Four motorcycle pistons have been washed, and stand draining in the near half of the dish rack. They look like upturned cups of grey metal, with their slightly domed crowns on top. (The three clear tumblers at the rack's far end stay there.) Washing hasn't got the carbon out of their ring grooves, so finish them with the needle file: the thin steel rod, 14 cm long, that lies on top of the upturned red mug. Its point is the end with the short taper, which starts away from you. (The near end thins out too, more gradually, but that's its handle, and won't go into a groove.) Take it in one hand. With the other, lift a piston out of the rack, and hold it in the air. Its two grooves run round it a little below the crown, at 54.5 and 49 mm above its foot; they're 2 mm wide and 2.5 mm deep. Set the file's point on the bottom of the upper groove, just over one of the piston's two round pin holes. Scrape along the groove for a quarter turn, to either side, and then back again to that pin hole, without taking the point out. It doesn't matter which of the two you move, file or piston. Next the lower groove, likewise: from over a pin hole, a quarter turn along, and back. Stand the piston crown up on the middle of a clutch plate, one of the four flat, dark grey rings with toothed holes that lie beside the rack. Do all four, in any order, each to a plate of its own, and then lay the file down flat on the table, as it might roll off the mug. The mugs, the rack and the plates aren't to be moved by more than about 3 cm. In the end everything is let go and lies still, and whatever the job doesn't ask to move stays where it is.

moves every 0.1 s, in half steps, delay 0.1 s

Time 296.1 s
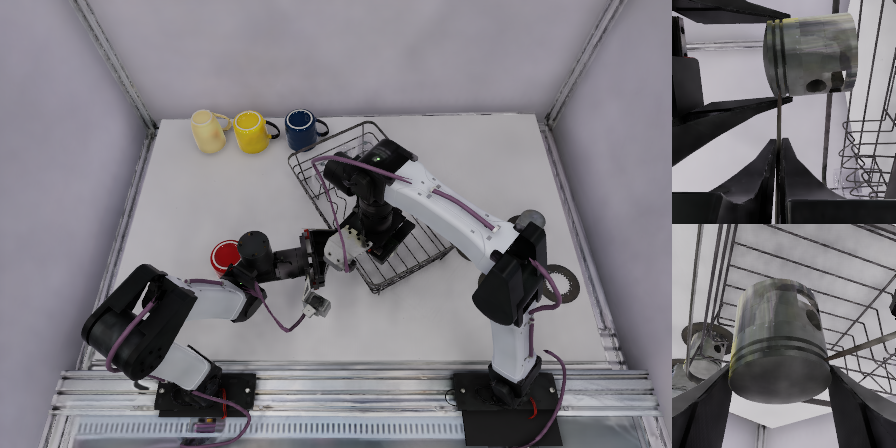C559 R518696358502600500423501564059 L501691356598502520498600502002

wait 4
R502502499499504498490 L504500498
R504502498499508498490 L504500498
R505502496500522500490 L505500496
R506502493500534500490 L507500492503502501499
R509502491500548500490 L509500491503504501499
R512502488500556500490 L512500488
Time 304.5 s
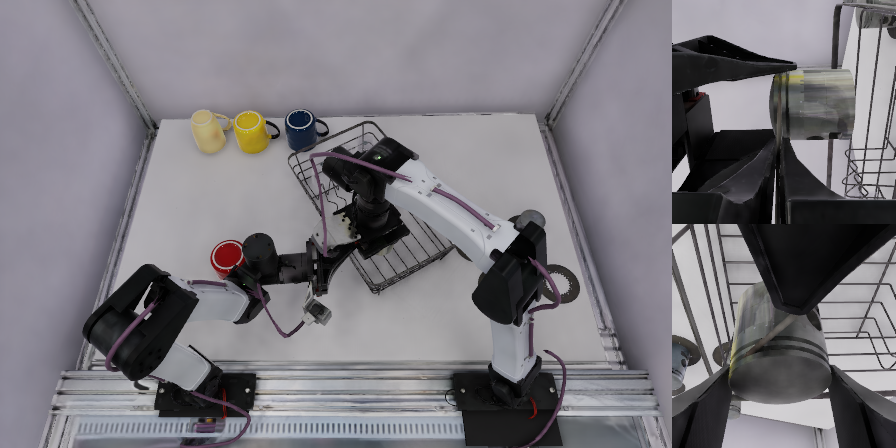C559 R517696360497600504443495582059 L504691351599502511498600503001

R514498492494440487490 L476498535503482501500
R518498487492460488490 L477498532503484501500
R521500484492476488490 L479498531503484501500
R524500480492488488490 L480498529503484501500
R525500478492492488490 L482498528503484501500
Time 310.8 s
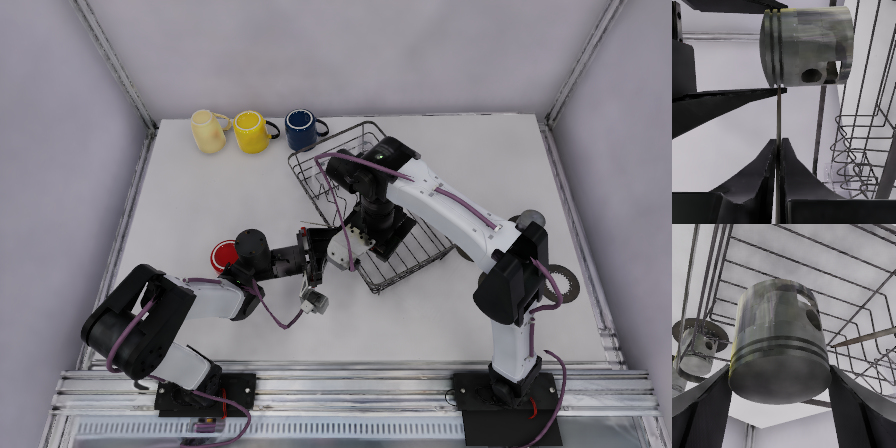C559 R518695359501600500420501560059 L499692358598502522498600497002

R494502492 L505496496
R498502495 L503494497
R498502496 L501492497505502498500
L501490497508502499499
L502490499513502499500
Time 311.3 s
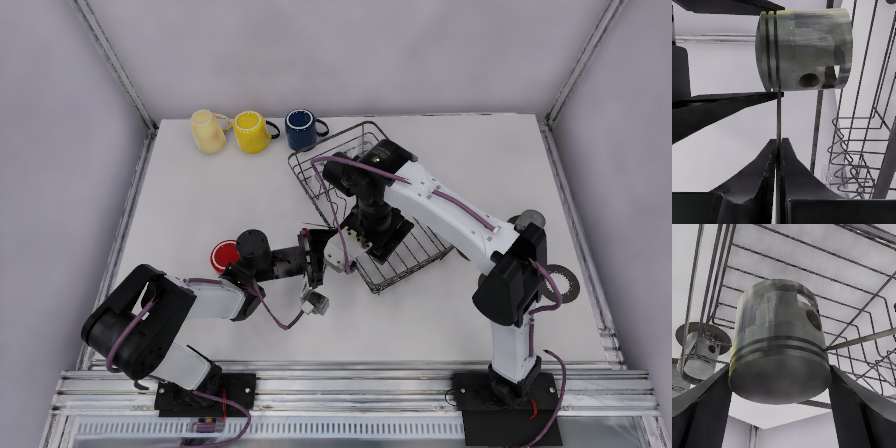C559 R518695358501600500421501561059 L499693357598503521498600496002

L502488499516500502499
R499502498 L502486499521500502500
L502486499522500501499
L502486499522500501499
R499502498 L502486499522500501499
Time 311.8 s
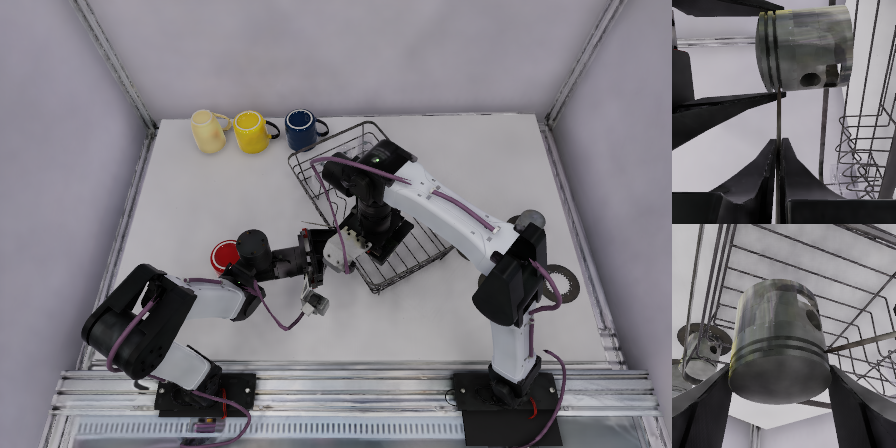C559 R517695358501600500422501562059 L499692357598503521497600502002

L501486497520500500499
L501486497515500500499
L501488497503500497499
L501492497491502495499
L499492498491500495500
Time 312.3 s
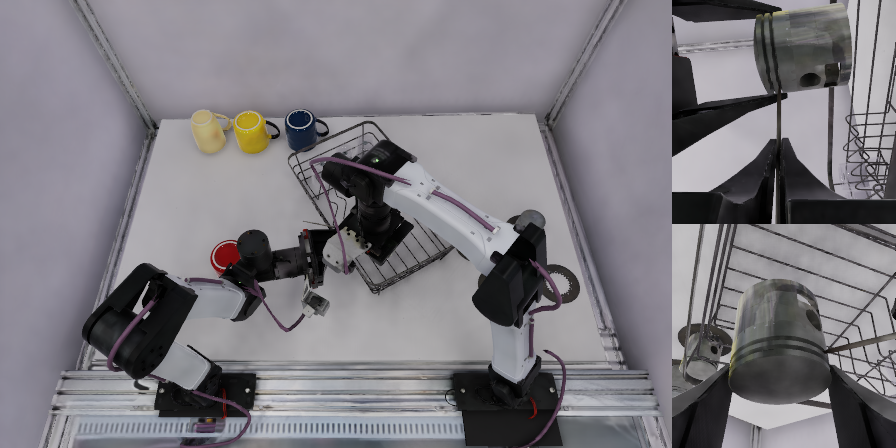C559 R517695358501600500422501562059 L500692357598503521496600506002

L499492498494500496500
L500490500
L500490500
L500490500
L500490500
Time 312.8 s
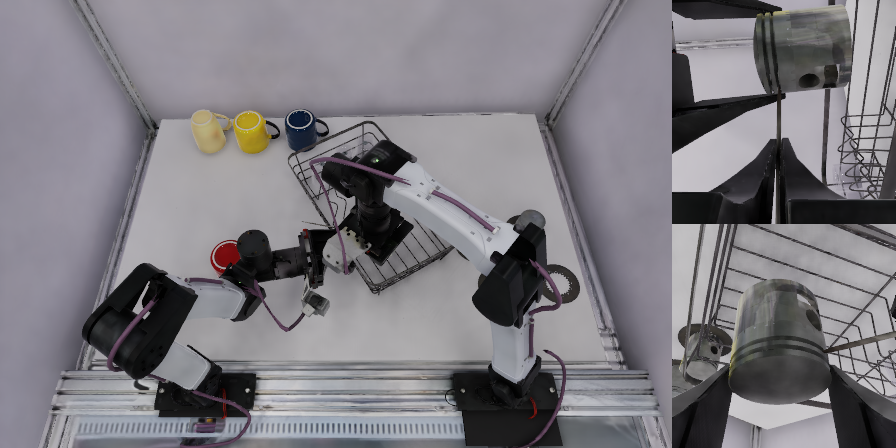C559 R517695358501600500422501562059 L500692357598503521496600503002

L499490498
L499490498
L500490500
L500490500
L500490500
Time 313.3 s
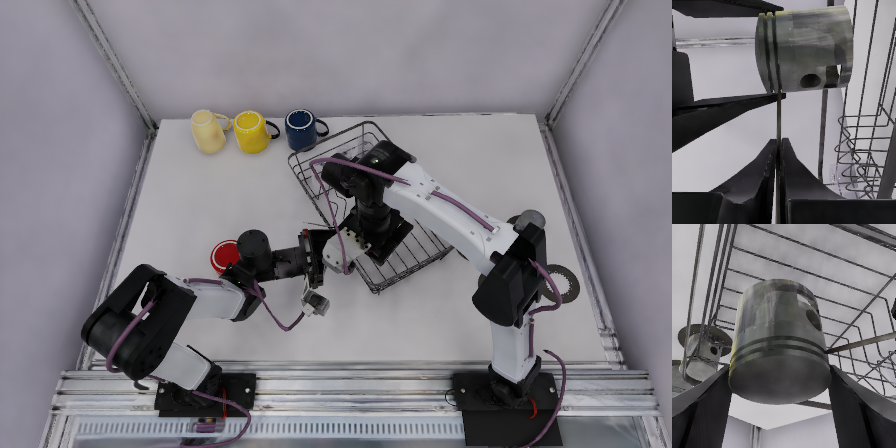C559 R517696358502600500422501562059 L500692357598503521496600501002

L500490500
L500490500
L500490500
L500492500
L500492500
L500492500
L500492500
L500492500
L500494500
L500494500
L500494500
L500494500
L500494500
L500494500
R506502508499494498490 L496494506
R510502517499486498490 L490494511503496497500
R510502517499486498490 L492494510
R513502518500486500490 L491494513504496498500
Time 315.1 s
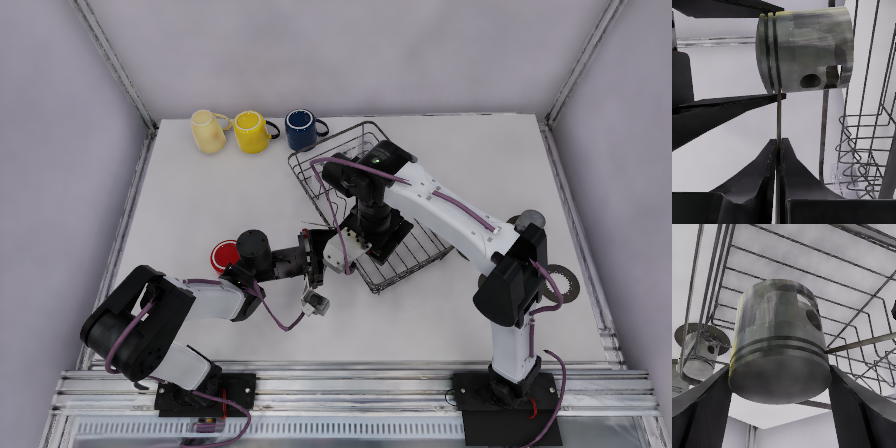C559 R517695358501600501420500560059 L499692357598503522497600501001

R516502521500490500490 L487494515504496498500
R518502520499492498490 L486494517504494498500
R515500519500494500490 L485500516
R510498517 L489516514495496502500
R506498513 L491526513491496504500
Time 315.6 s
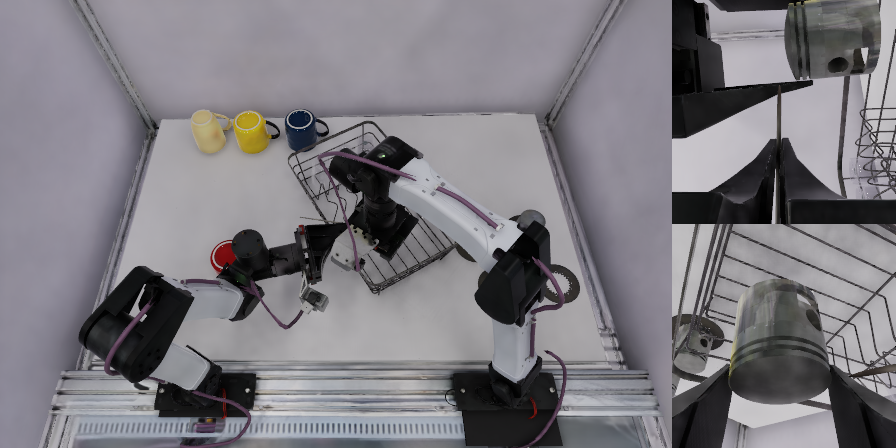C559 R520696360502600500418501557059 L498688359597498524500600507001

R505498511 L493530510490498507500
R503496507501502502490 L497532508493500508500
R502496505501508502490 L498534505496500511500
R498496501501510502490 L500534504494500511500
R497498497501510502490 L501534502493500510500
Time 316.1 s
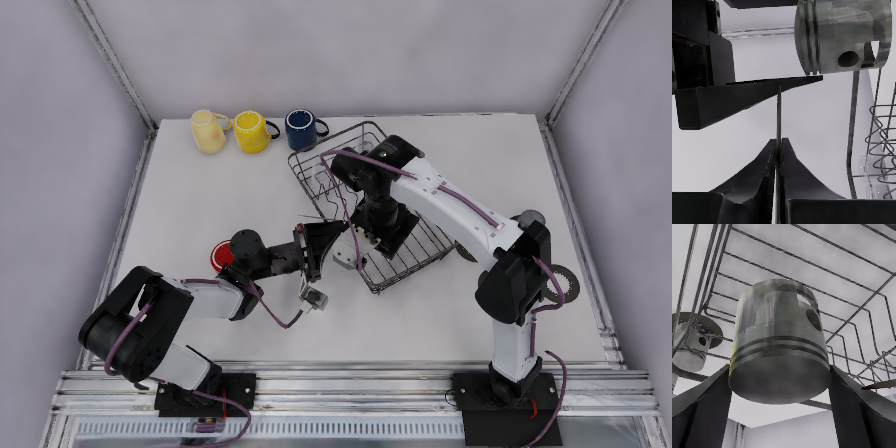C559 R520696361502600500417502556059 L498686359597496524501599510001

R496496500501508502490 L502536504489500509500
R496496500 L502536504489500509500
R496496502 L502536504487500510500
R496496502 L502536504486502508500
R496496502 L502536504486502508500
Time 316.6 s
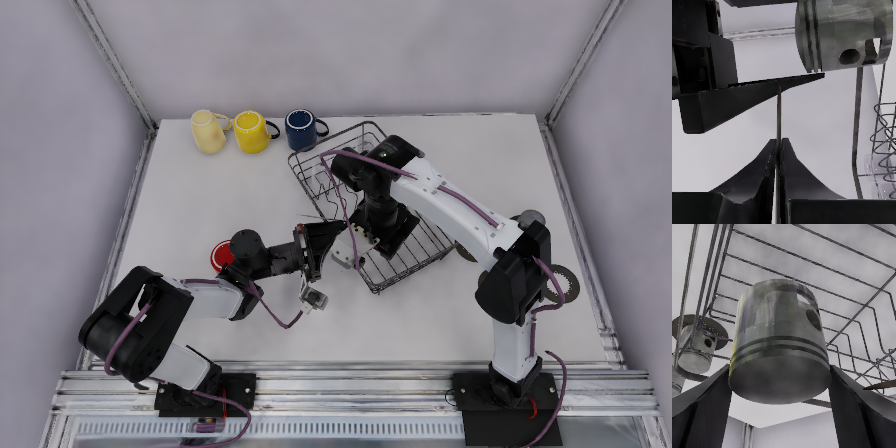C559 R520696361502600500419502559059 L498686359597496524501599513001

R496498502 L502536504486500508500
R496496502 L502534504488500508499
R496496502 L501530502490500507500
R496496502 L501522502492500506500
R496496502 L500512500
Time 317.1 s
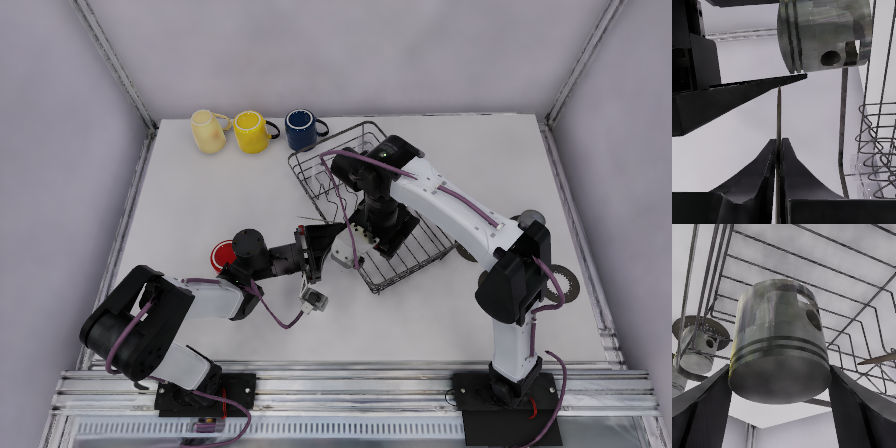C559 R520696361502600500420501560059 L498690359597500524498600508002

R497496503 L500504500
R497496503
R497498503 L500494500
L500492500
L500494500
